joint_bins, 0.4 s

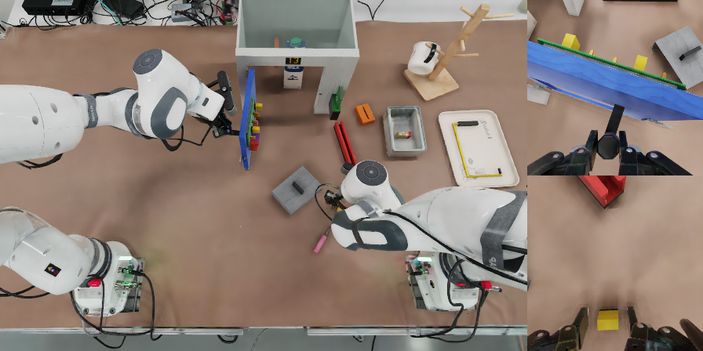R joints -46 -17 117 -161 49 162 52, 174 -229 19, 0 -1 -100, -44 -90 1, 43. L joints -31 -5 -13 -141 -28 153 55, 381 140 211, 9 -36 -93, -97 -24 0, 23. Camera -89 21 1043, 35 1 -94, 0 -100 -1

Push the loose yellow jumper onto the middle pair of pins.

126 129 129 128 125 129 130 128 128 128 128 128 128 128 128 0
